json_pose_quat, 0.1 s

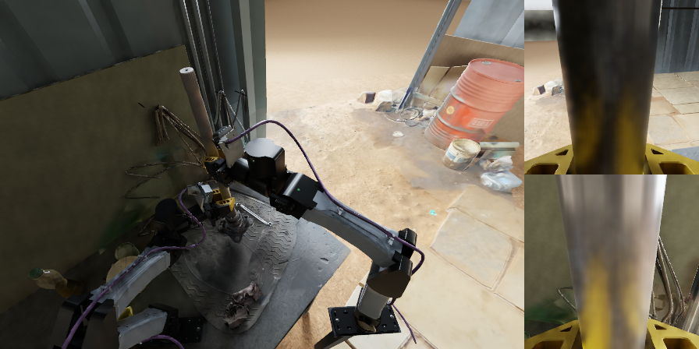R 302 114 481, 64 76 -7, 77 -64 3, 28. L 306 101 300, 50 -86 6, -86 -50 0, 28. Camera -126 -5 871, 67 -1 -74, -5 -100 -3
{"right": {"position": [0.302, 0.114, 0.481], "rotation": [0.277, -0.657, -0.320, -0.624], "gripper": 0.028}, "left": {"position": [0.306, 0.101, 0.300], "rotation": [0.365, 0.595, -0.340, 0.631], "gripper": 0.028}}

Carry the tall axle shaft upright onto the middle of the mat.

{"right": {"position": [0.302, 0.119, 0.520], "rotation": [0.292, -0.614, -0.282, -0.677], "gripper": 0.000}, "left": {"position": [0.300, 0.127, 0.333], "rotation": [0.343, 0.523, -0.364, 0.690], "gripper": 0.000}}
